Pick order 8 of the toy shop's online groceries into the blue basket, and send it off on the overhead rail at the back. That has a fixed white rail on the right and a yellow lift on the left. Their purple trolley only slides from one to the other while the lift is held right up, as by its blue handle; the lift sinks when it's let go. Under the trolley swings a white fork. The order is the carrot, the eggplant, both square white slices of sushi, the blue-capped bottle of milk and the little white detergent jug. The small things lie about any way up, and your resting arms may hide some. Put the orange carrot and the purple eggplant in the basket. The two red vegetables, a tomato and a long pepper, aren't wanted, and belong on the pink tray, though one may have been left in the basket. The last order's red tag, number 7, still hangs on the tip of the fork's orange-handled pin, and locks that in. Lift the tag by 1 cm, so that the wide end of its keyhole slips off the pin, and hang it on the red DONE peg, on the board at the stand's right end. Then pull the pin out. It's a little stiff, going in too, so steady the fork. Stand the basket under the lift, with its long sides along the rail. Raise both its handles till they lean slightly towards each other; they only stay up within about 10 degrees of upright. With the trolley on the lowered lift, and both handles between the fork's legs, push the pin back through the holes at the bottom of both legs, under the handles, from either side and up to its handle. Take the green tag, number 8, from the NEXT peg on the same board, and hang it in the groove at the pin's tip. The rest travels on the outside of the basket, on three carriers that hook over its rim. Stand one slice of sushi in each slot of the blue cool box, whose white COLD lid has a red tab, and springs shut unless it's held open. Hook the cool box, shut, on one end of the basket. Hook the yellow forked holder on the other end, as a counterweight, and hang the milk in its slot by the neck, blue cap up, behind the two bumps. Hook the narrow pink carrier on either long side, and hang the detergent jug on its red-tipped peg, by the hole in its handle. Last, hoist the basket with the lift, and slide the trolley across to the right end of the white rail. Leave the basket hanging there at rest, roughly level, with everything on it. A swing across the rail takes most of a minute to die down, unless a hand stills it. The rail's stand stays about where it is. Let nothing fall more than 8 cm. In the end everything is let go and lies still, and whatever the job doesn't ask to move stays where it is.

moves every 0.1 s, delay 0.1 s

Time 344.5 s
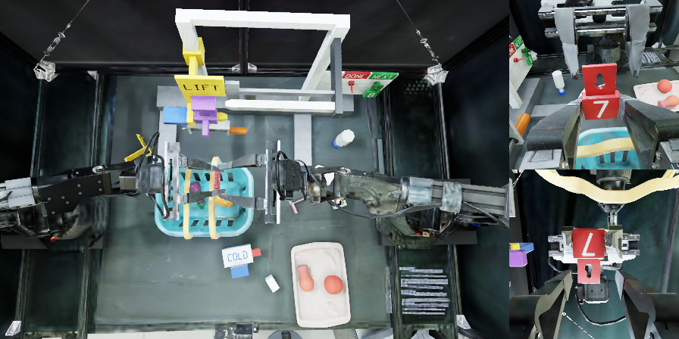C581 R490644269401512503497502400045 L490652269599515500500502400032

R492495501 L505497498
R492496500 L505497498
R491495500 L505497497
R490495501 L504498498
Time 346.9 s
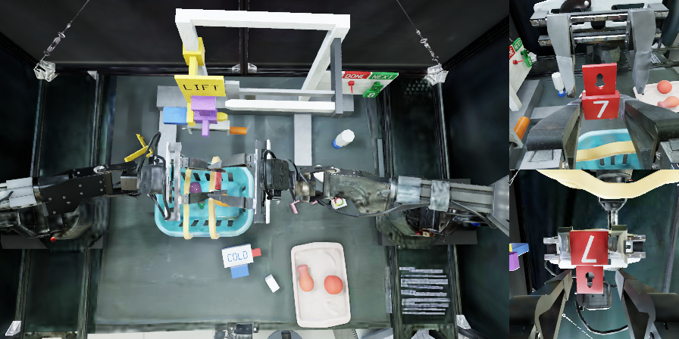C581 R486643269401511503497502400045 L491652269599514499499503400032

L502500499
L502499500
hold
hold
hold
L502498500
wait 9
R500500502499500500489
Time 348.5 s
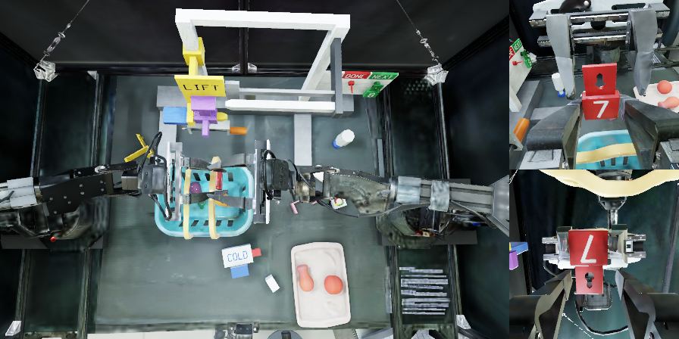C581 R486643269401511503497502400045 L491651269599514499499503400032

R500500502500500500489
R500500502500500500460
R500500502499501500465
R500500501499501500478
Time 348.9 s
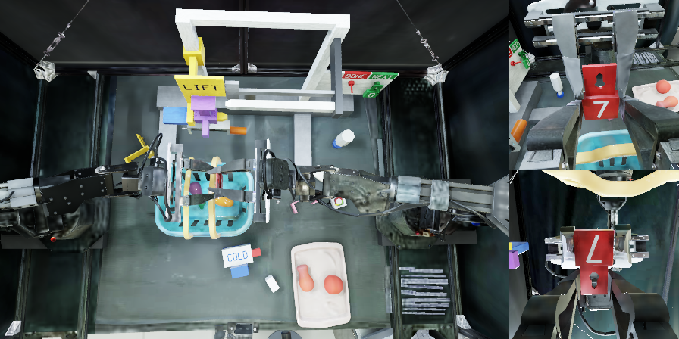C581 R486643269401511503497502400023 L492651268599515499498503400032

R500500501499500500478
R500500501499500500478
hold
hold
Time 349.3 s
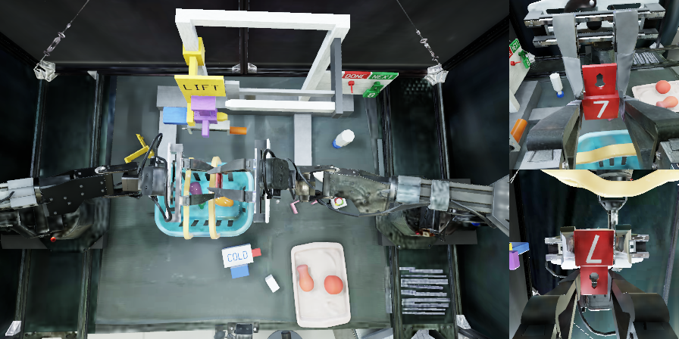C581 R486643269401512503497502400023 L492651268599515499498503400032

hold
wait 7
L500501501500499500518
L500500501500499500518
L500501500499499500515
